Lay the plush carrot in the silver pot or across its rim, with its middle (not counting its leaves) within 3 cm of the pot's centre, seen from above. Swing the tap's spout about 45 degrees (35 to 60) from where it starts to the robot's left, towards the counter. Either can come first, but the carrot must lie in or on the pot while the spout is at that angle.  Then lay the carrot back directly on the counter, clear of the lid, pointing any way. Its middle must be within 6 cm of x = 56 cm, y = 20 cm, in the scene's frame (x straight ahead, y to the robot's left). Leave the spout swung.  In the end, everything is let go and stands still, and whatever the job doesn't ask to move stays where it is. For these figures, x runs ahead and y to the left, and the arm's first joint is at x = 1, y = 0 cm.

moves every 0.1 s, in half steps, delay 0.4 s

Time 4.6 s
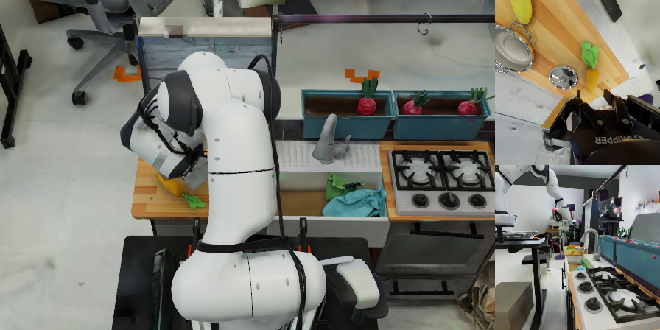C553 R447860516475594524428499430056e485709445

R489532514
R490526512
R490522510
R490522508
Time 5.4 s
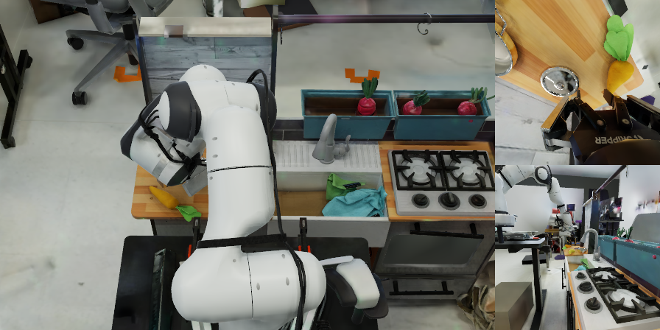C553 R444870519475594524429498430056e484721449

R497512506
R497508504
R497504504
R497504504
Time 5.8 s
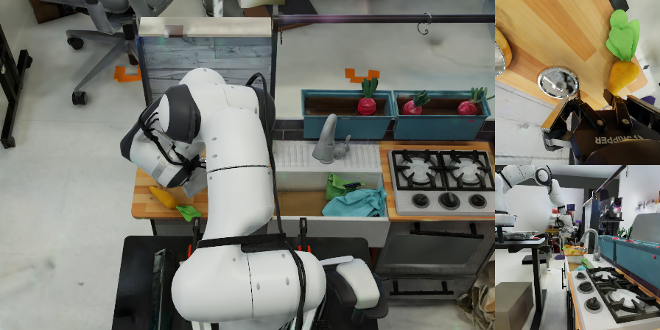C553 R444873519474594524429498430056e484723450

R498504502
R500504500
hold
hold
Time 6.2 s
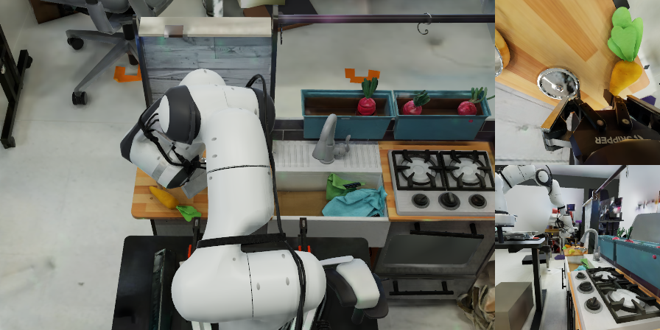C553 R443874520474594524429499429056e483724450

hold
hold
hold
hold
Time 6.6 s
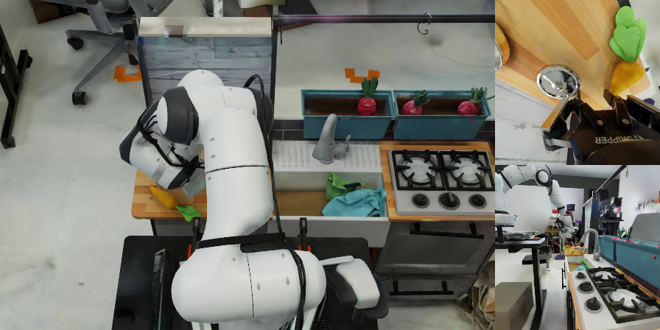C553 R443874520475594524431500428056e483724450

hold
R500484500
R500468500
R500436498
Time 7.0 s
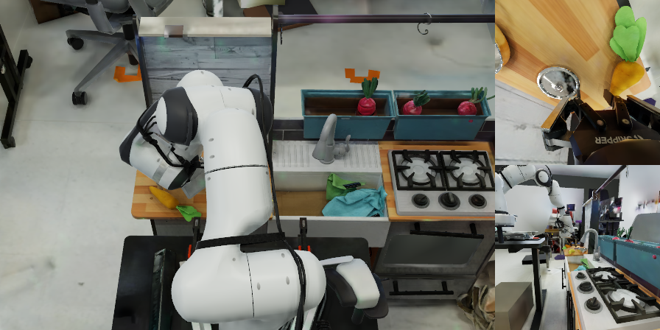C553 R443874520475594524430500429056e482724450

R501408494
R495412459498498500512
R488428419496496499512
R488448398494494499509
R491480391494496499500
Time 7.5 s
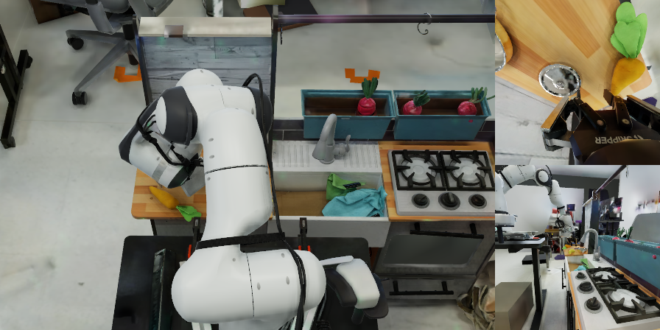C553 R443870522476593526429501429056e482722449

R496500398494496501500
R502504421496498501500
R507516448
R507526471
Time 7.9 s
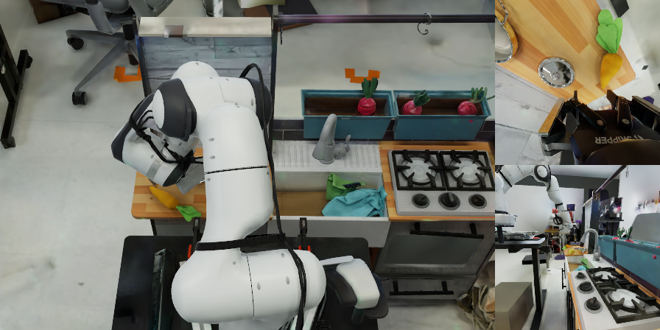C553 R439864514476594526431502428069e482715447

R505532483
R502534488
R499524494
R496518501
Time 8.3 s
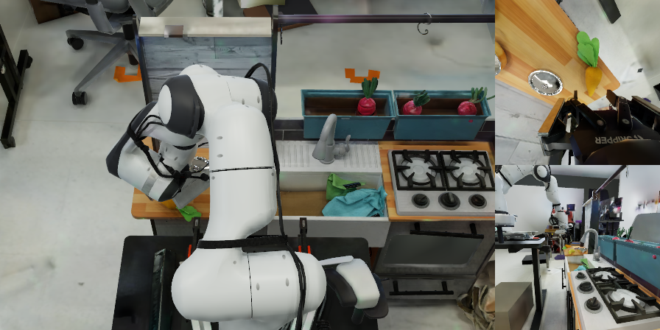C553 R439866506476594524430501428068e485716448

R495516503
R495514503
R497516504
R498518502
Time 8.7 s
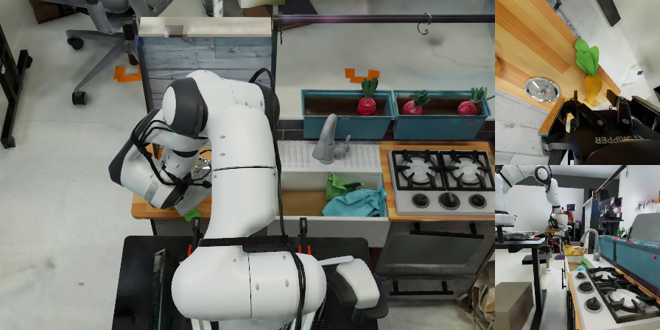C553 R440871504477594524431501428068e486719449

R498514502
R498508502
R495502503
R495498503
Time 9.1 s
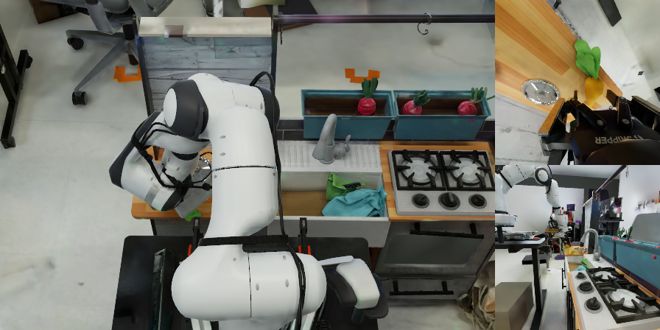C553 R440874504477594524431501428068e486722450

R495496503
hold
hold
hold
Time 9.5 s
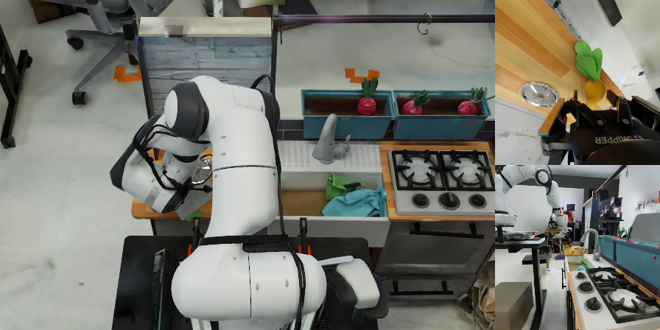C553 R440875504476594524430501428068e486723451

hold
hold
hold
hold
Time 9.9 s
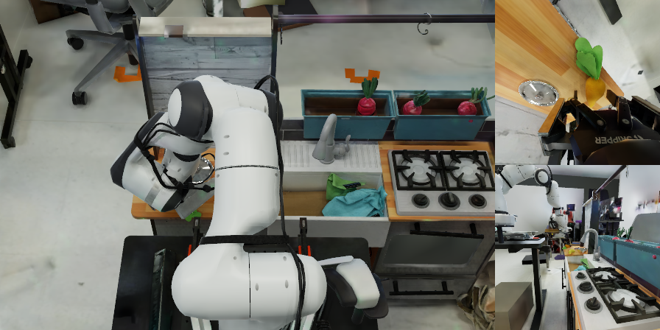C553 R440875505475594524431500427068e488724451

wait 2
R500500498498500500460
R500500498498500500460
R500500498498500500460
R500500498498500500460
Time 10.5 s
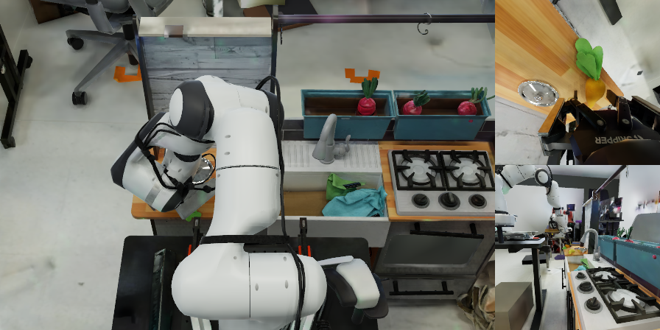C553 R439875504475594524432500427068e488724451

R500500498498500500460
R500500498498500500463
R500500498498500500472
R500500500498500500473
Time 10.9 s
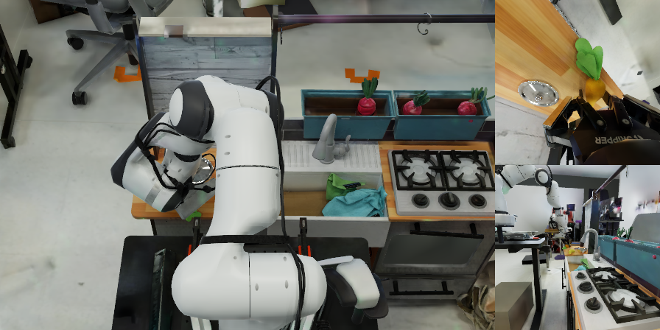C553 R439875504475594524432500427037e488724451

R500498500498500500473
R500498500
hold
R502496498
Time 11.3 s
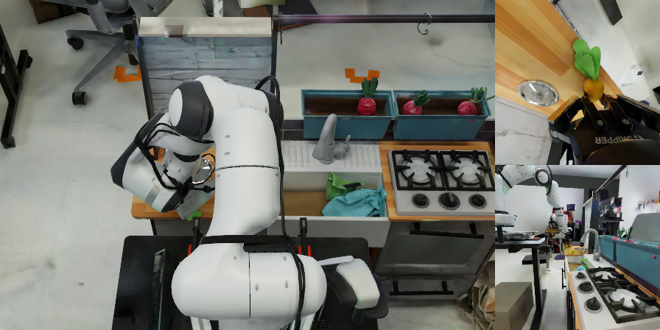C553 R439875504475594524432500427027e488724451

R502496498
R502496498
R502496498
R502496498
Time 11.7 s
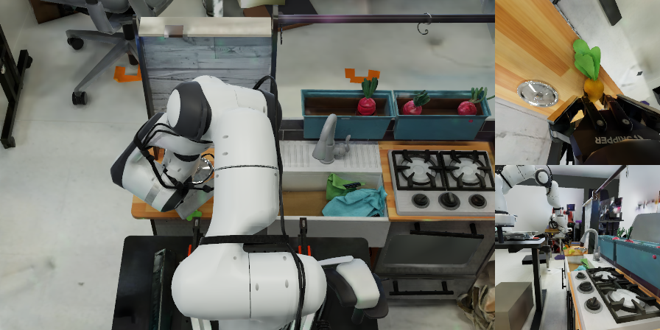C553 R439875504475594523432500427027e487724451

R500496498
R501498496
R501498496
R501482496500504500490
R501466496500508500490
R503438496500516500490
R501414496500522500490
R523404506500536500490
R548402515500546500490
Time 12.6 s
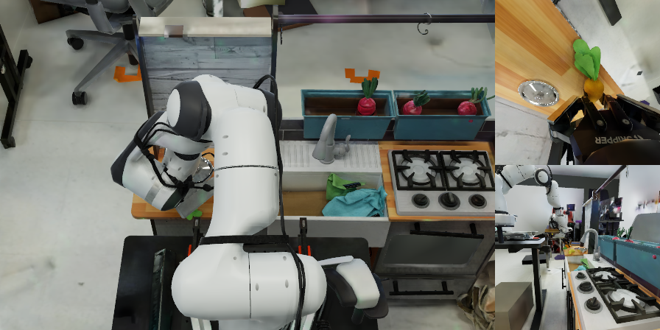C553 R440874505475594523431500428027e487721450

R592428533500556498490
R624458545500562498490
R645482555500566500490
R650498558500568500490
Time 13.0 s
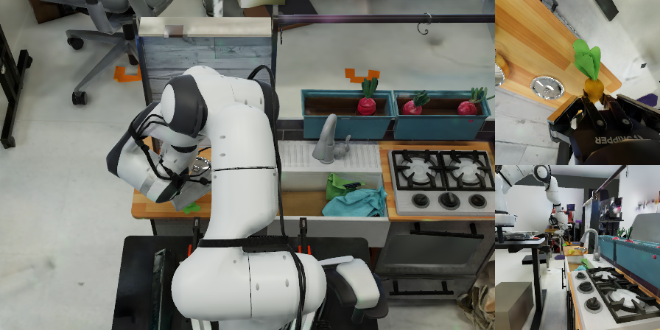C553 R442863507479594527421499439027e485714447

R647506561500570502490
R640506570500570502490
R623504571502564502490
R609502571502558500490e435526498
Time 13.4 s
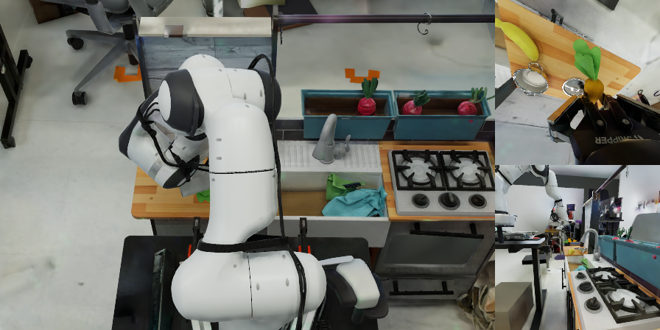C553 R462856514490594533405501468027e485707444

R583512560504550501490
R571528547502546498490
R549554531500530498490e468566521
R535576522501518496490
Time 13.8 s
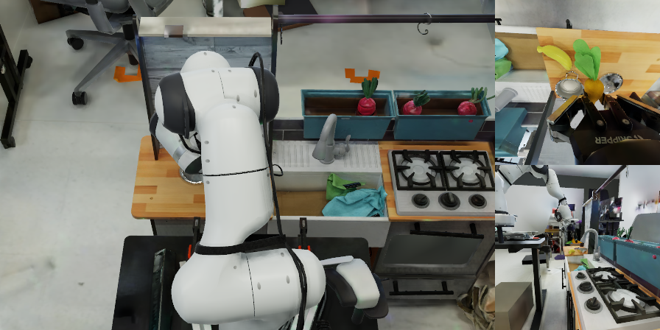C553 R485855524501594533400500502027e483707444

R520590516501508496490
R514594511
R512576512
R512556512
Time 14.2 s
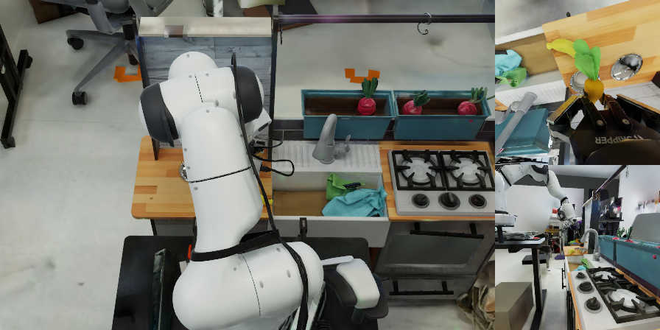C553 R493855529506594533402499520027e477710444

R512538514
R510528512
R508524510
R509526508
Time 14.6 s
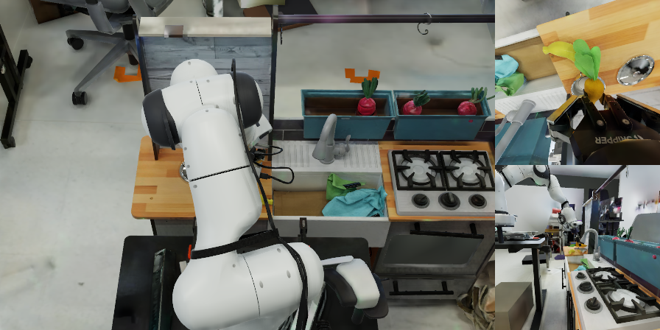C553 R494864528506595532402499522027e477716446

R509526504
R509522504
R506514503
R501504504
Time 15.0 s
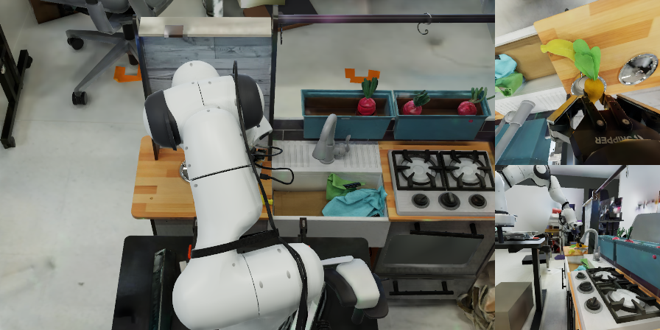C553 R494864530507594533403499523027e478718447

R497496504
R498492502
R498494500
R499494496
